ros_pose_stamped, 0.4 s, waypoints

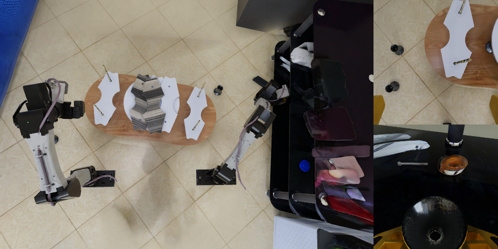R 470 -759 124, 10 -93 -37, -99 -12 4, 24. L 275 350 471, 49 -2 -87, -3 -100 0, 94. Camera -14 -4 1370, 24 -12 -96, -1 -99 12
right_pose: {position: {x: 0.4700, y: -0.7592, z: 0.1243}, orientation: {x: 0.625, y: -0.541, z: 0.411, w: 0.385}}
right_gripper: {position: 0.0242}
left_pose: {position: {x: 0.2753, y: 0.3495, z: 0.4706}, orientation: {x: 0.968, y: -0.014, z: 0.251, w: 0.006}}
left_gripper: {position: 0.0940}

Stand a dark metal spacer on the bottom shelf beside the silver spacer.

right_pose: {position: {x: 0.4700, y: -0.7636, z: 0.1157}, orientation: {x: 0.618, y: -0.546, z: 0.415, w: 0.384}}
right_gripper: {position: 0.0694}
left_pose: {position: {x: 0.2753, y: 0.3495, z: 0.4707}, orientation: {x: 0.968, y: -0.014, z: 0.251, w: 0.006}}
